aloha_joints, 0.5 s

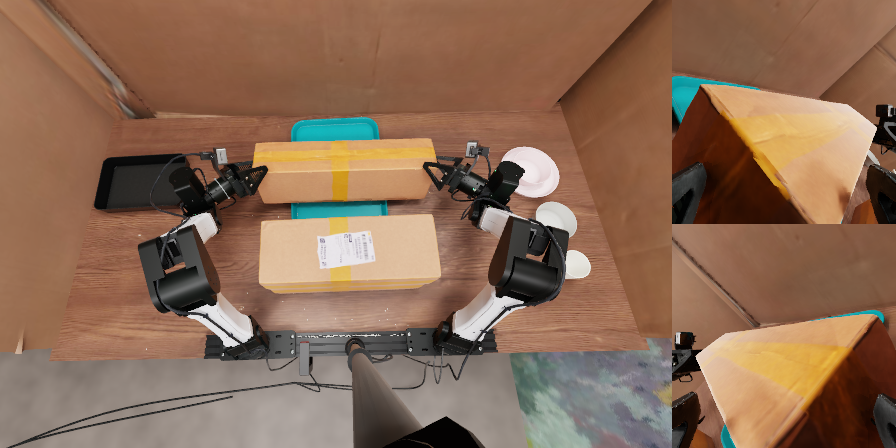R joints -18 112 54 45 -69 29, 457 -231 178, 61 79 -7, 58 -51 -64, 94. L joints 19 111 54 40 70 -24, 456 246 176, 62 -78 -8, -56 -51 65, 94. Camera 30 35 900, 33 0 -94, -2 -100 -1
[0.338, 1.936, 0.950, 0.699, 1.229, -0.427, 1.00, -0.320, 1.949, 0.940, 0.792, -1.213, 0.499, 1.00]

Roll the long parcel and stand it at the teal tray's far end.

[0.302, 1.875, 0.937, 0.834, 1.329, -0.486, 1.00, -0.277, 1.896, 0.933, 0.991, -1.344, 0.586, 1.00]
